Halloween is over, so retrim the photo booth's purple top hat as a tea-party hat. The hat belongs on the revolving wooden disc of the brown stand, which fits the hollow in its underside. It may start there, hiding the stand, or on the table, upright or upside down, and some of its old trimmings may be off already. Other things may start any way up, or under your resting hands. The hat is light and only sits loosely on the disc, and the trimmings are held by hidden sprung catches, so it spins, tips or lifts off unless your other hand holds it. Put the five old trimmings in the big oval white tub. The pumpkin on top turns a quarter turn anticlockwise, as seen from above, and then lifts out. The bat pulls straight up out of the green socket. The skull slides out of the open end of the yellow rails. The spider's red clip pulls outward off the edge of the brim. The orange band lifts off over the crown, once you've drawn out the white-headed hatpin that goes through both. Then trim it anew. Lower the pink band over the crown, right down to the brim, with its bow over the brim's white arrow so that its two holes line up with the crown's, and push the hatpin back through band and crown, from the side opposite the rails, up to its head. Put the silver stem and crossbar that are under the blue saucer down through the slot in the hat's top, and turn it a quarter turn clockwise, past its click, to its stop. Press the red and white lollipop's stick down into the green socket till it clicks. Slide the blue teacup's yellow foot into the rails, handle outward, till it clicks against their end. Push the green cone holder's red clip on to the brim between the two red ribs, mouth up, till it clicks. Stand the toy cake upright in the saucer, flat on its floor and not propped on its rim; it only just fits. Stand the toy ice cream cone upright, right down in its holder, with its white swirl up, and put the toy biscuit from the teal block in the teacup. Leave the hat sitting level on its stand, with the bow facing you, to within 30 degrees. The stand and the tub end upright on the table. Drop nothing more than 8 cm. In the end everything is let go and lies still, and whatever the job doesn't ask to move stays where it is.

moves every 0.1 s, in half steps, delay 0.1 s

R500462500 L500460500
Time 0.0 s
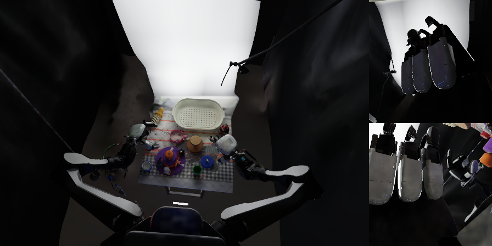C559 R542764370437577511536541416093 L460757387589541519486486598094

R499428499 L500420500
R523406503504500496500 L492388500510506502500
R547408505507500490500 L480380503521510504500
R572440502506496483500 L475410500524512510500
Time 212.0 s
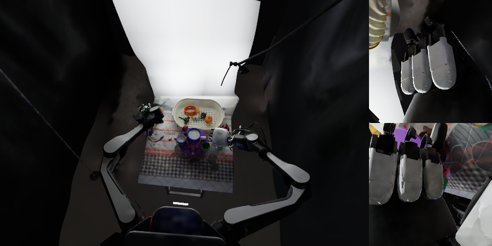C559 R552771386500600500592500461062 L451773423542582540411528536078

hold
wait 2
R496516501
R496532501
R496540499
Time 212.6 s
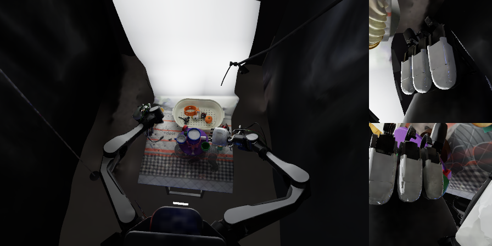C559 R551772387500600501592501462062 L451773423542582540411528536078

R497538497
R499534499
R500530500
R500522500
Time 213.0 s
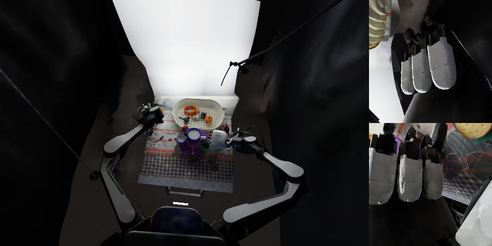C559 R551779387500600501593501462062 L451773423542582540411528536078

R500510500500500500460
R501504499500500500460
R501502499500500500460
R503500500499500499466
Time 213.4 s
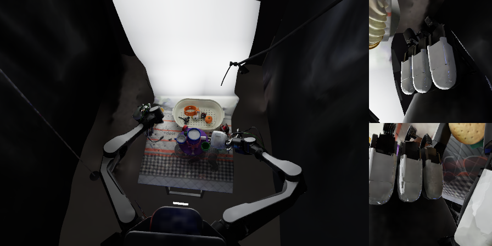C559 R550781387500600501592501462039 L451773423542582540411528536078

R503500500499500499466
R501500501501500499466
R501484501
R501468499
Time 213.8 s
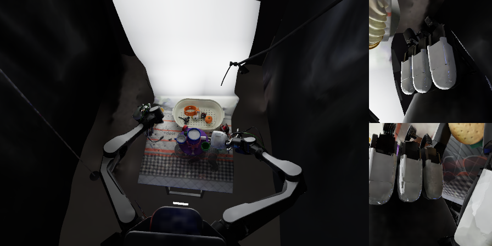C559 R550781386500600500593500462039 L451773423542582540411528536078

R500474500
R504488501
hold
hold
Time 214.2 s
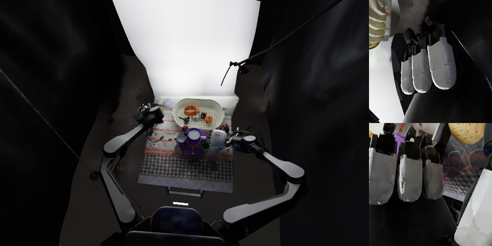C559 R550777387499600501593501462039 L451773423542582540411528536078

hold
R503470500 L485484473506512497500
R504442499 L472468446511524494500
R487418521508510506490 L464458418513528493500
R468412539513520510490 L457454408513524493500
R443416553515528519490 L471456399511522492500
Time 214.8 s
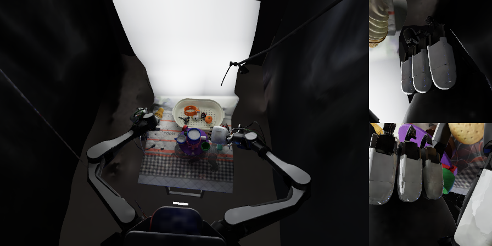C559 R549767388498600501590502457039 L450767414551577539419528551078

R423422559520530523490 L484460398510522493500
R410430554514534526490 L491476433506514497500
R400436550511534526490 L489490472
R389440538505534523490 L493498496
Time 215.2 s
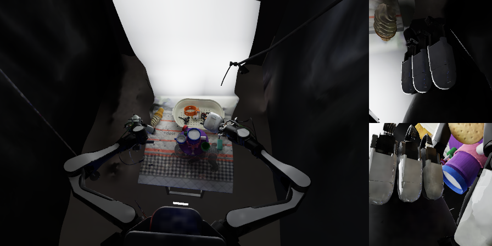C559 R537752399485598514577520439039 L448761399558573536427528562078

R381448524498536521490
R373460496490532510490
R366470472482528501490
R371482439475520491490
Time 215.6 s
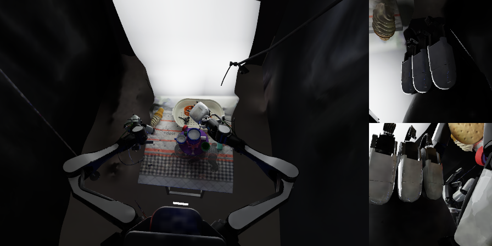C559 R518743404480597517555525421038 L447761399558573536427527562078

R381484421475510480490
R403492410478502474490
R423498413480498472490
R454526444490498482490
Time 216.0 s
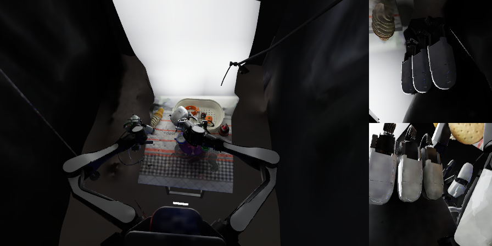C559 R499741390494600502551505414038 L447761399558573536427527562078

R476550476496498493490
R497566494
R504568499
R503542503
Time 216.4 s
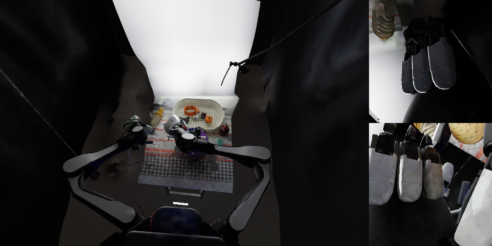C559 R494750384499600499552499414038 L447761399558573536427527562078

R501516501
hold
R499498504
hold
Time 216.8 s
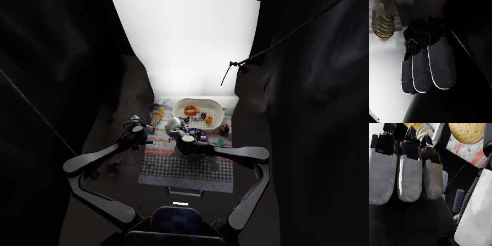C559 R495754384500600498551498414038 L447761399558573536427527562078

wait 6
R499504501501500499490
R497510500
R497514500
R500516497
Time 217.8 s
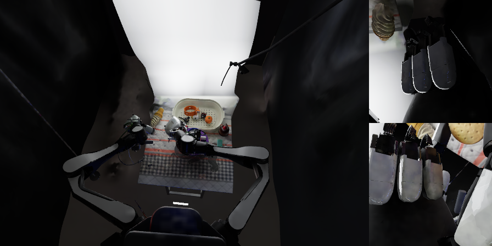C559 R495754385500600500551500414038 L447761399558573536427527562078

R503510500
R500504500
hold
hold
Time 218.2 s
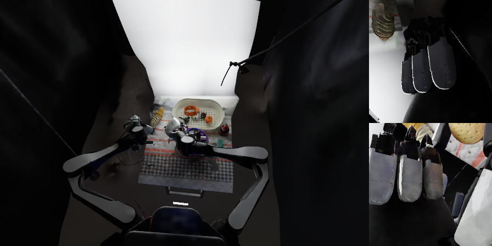C559 R495756385500600499551499414038 L447761399558573536427527562078

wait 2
R503502500501500501522
R503502500501500501522
R501472499501500499517
R500442497499500499510
R508420506501504504507
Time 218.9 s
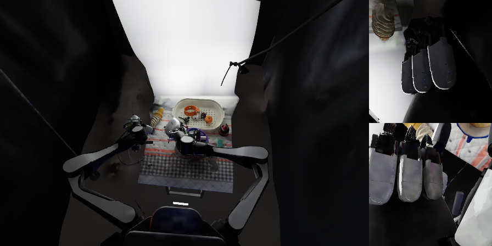C559 R494754384500600499552499414046 L447761399558573536427527562078

R520416514504508504506
R558426527506520509506
R584432538506532514506
R610444541505540517509
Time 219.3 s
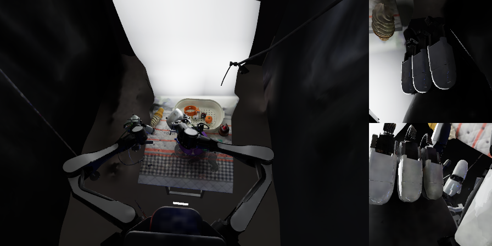C559 R499738388496600503545504411048 L447761399558573536427527562078

R620452539505544520509
R627466532504548524511
R631478528504550527510
R634492523504552530511
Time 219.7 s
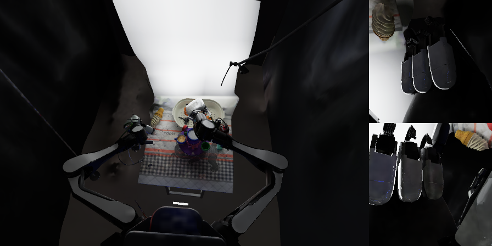C559 R520730395482598509517512402054 L447761399558573536427527562078

R633502518504554533509
R626518514507556533512
R619528513508554534510
R610544512510550533513
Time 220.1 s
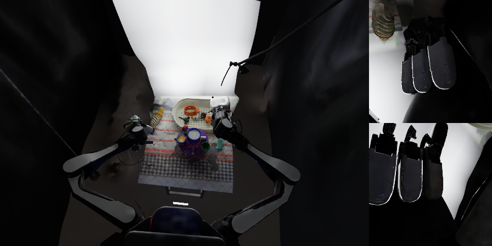C559 R541730399463590523478516404061 L447761399558573536427527562078

R603554517514550534511
R587578521517542534509
R572598525518534533507
R547618513511518528505
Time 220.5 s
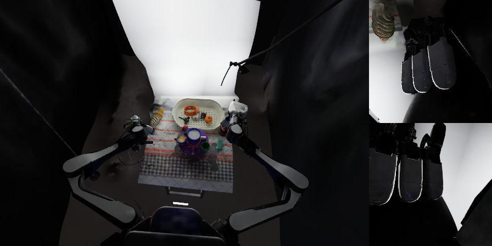C559 R557742404449572547444514419068 L447761399558573536427527562078

R525626503507506524505
R514624486501498521500
R512620477497496520500
R526586478498500518500
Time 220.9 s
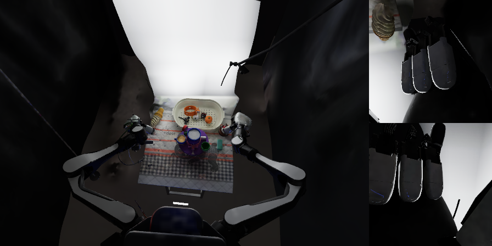C559 R561763405438556556436506423070 L447761399558573536427527562078

R541554482501504516500
R533522490501502507500
R523506497
R508498500
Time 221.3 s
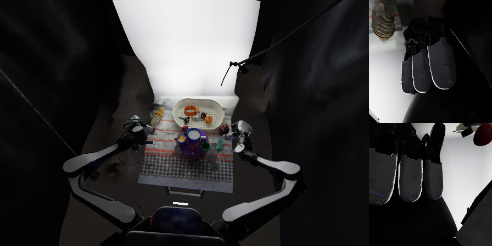C559 R565774402433549556436499423070 L447761399558573536427527562078

hold
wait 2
R490508510
R481516521
R477518525
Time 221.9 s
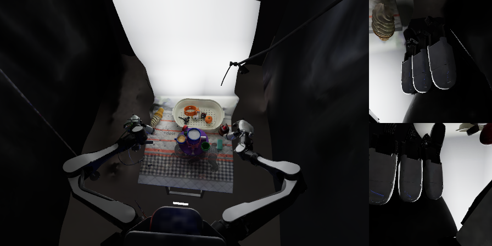C559 R566773403434550556435501424070 L447761399558573536427527562078

R470520521
R473518518
R479516515
R486510511
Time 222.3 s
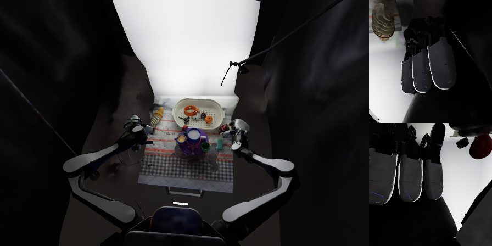C559 R561777407434550556436500423070 L447761399558573536427527562077

R493506504500500500460
R499502501500502500460
R501500501500502500460
R501500501500500500460
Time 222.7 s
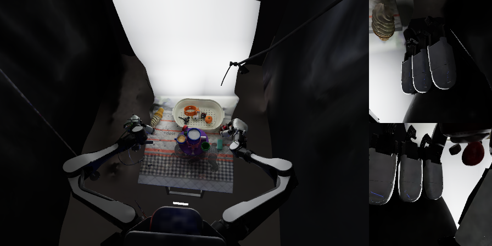C559 R560778408434550556436500423050 L447761399558573536427527562077

R501500501500500500460
R501500501500500500460
R501484501
R501468501
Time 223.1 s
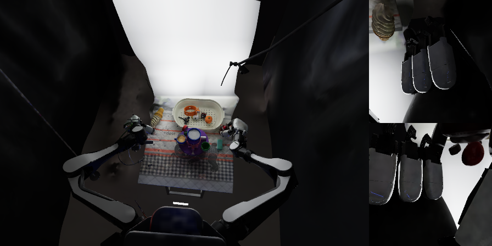C559 R560778408434550556436500423049 L447761399558573536427527562077

R500472500
R503484500
R503496500
hold
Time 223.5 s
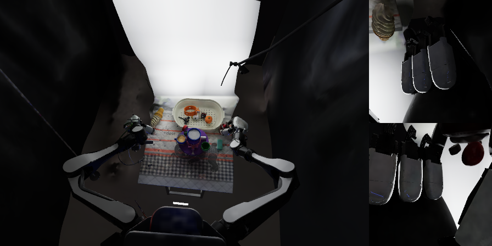C559 R559774408433550556436500423049 L447761399558573536427527562077

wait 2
R510474468493500499490
R519448437486498497490
R518424418487492496490
R515416415492488491490
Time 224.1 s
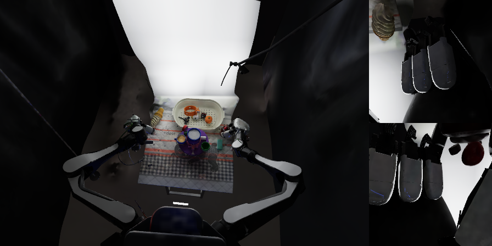C559 R560769400433555550438496422049 L447761399558573536427527562077

R478414432500478489490
R441414451506470489490
R414418478511468492490
R397422492514470497490
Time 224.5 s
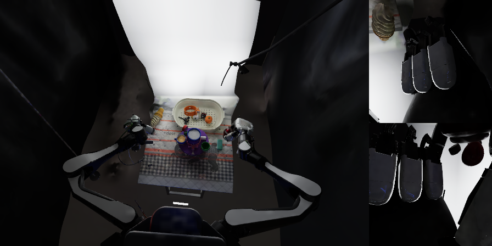C559 R557754389434564540450503413049 L447761399558573536427527562077

R395426502516472499490
R394426506517474500490
R394428506514478503490
R391430503511480506490
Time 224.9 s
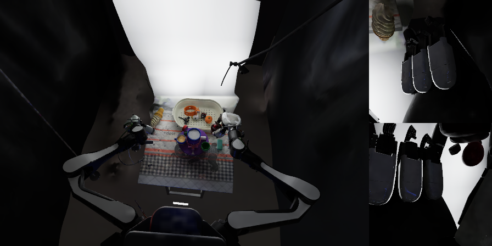C559 R539740390429562534467513407049 L447761399558573536427527562077

R400448495504484513490
R408464489497488517490
R425476487494492514490
R452482491497494508490
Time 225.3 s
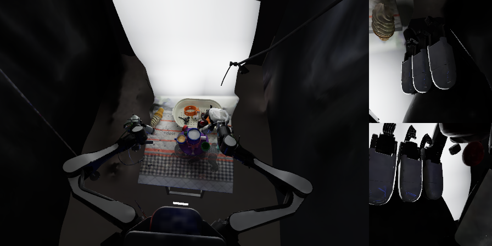C559 R523731389422556529474513404049 L447761399558573536427527562077

R465502487491496508490
R472518486487498510490
R475524486487500510490
R482520490491500508490
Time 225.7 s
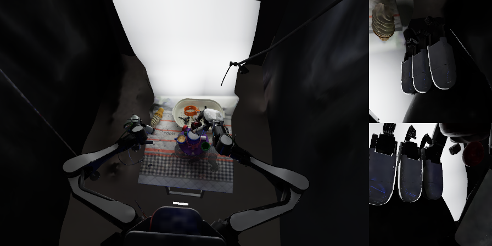C559 R515731387418552524475505403049 L447761399558573536427527562077

R489518494496500504490
R496518496
R499518499
R499516499
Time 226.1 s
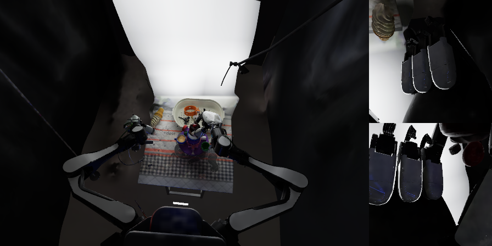C559 R513735386416550523474501403049 L447761399558573536427527562077

R499516499
R497516500
R499512501
R497504500
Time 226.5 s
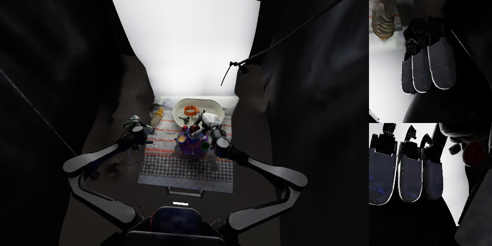C559 R513738385416550523474501403049 L447761399558573536427527562077

hold
hold
hold
R500504503
R500510503499500501490
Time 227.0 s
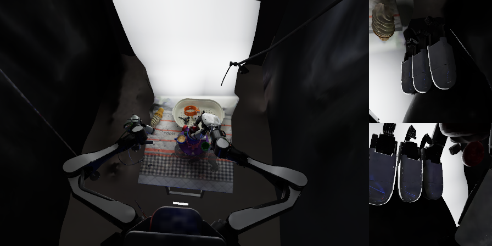C559 R513738385416550522475501403049 L447761399558573536427527562077

R500514503
R501514501
R501514501
R501514501
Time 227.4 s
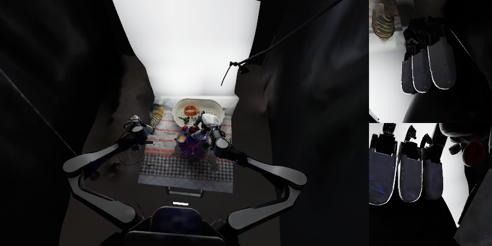C559 R513740385416550522475500403049 L447761399558573536427527562077

R500516500
R500514500
R500510500
R500504500
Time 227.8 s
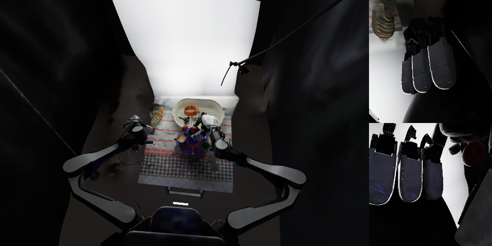C559 R513743386416550522475500403049 L447761399558573536427527562077

hold
hold
R501502501500500500532 L497510525497494500500
R501500501500500500532 L495520552494488503500
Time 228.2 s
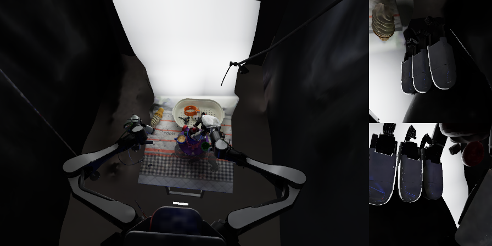C559 R513743386416550522475500403049 L447762399558573536426528562077

R526486495500500500526 L501532578493480507500
R551472489500500500514 L512538589489478508500
R575470485499504501509 L527540582487478507500
R591476487496508501507 L539538577489478506500
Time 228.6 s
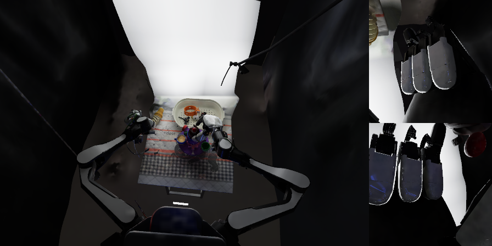C559 R517740384416550520477500403067 L444767413549578539417527550077

R602510484489510503506 L542534557489482506500
R608536487483512503505 L543528544490484504500
R615558486479516498500 L534516523496490501500
R618560488480518497500 L521506510
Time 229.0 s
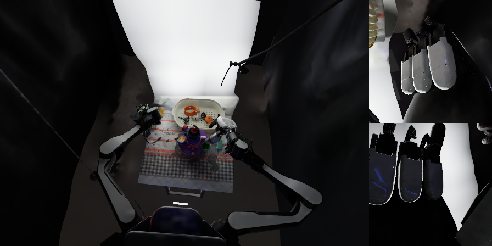C559 R534743381416551519473492404069 L449773423542582539411527537077

R619558484480518497500 L508502500
R619552481480518497500
R622542479483518494500
R625534479486520494500
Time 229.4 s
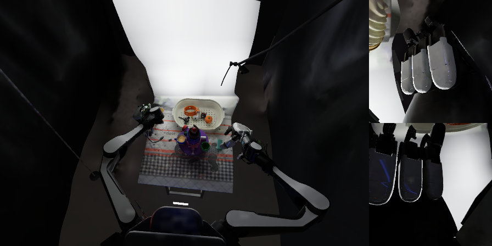C559 R555754378420556521462480410070 L451773423541582539411527537077

R626518474489520494500
R629508472490518493500
R585500481494512494500
R543498492499506496500
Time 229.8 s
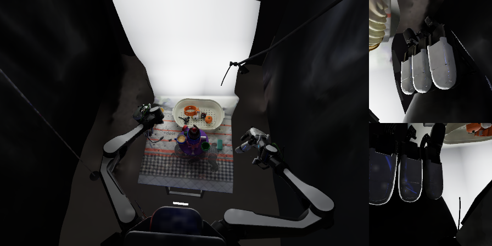C559 R576758373424560526451475416070 L451773423541582540411527537077

R510496499
R496502499
hold
hold
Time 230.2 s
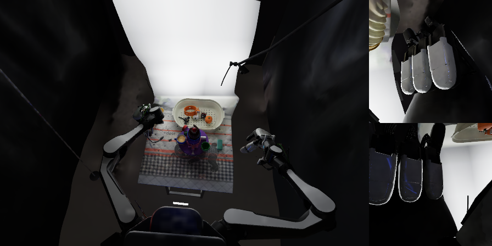C559 R580757373425560528449475418070 L451773423541582540411527537077

hold
hold
L507512507
L513526516
L520532517
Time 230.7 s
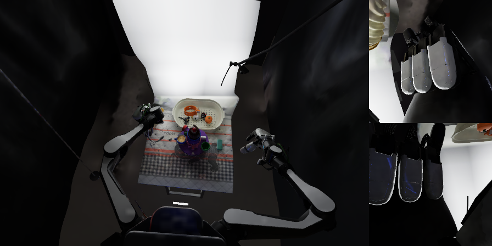C559 R580757373425560528449475418070 L451774424541582540411527536077

L522532514
L523528512
L520528512
L514518506
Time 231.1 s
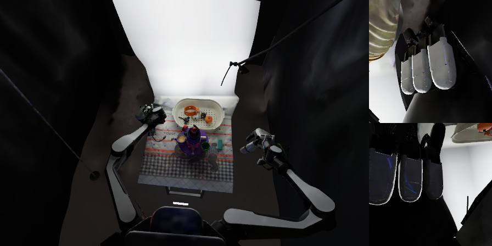C559 R580757373425560528449475418070 L453779427541582540411527536077

L510510502500502500460
L506504500500502500460
L501502499500500500460
L501502499500500500460
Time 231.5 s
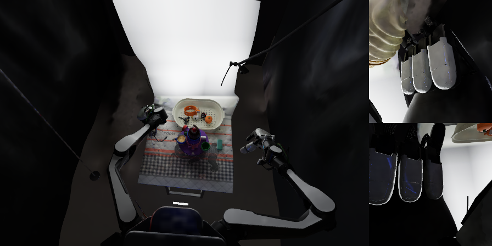C559 R580757373425560528449475418070 L455781428541582540411527536047

L501502499500500500460
L501502499499500499460
L501502499499502499460
L501490499
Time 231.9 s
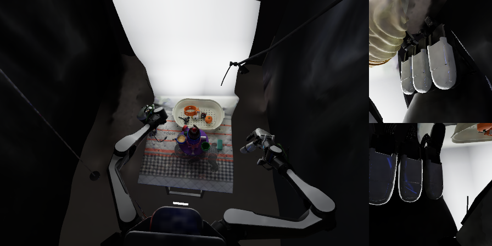C559 R580757373425560528449475418070 L455781428541582540411527536045

L500478500
L499472499
L500468503
L499478501
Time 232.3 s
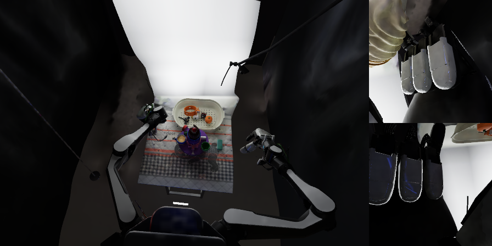C559 R580757373425560528449475418070 L455778427542582539411528536045

L499490501
L497496500
hold
hold
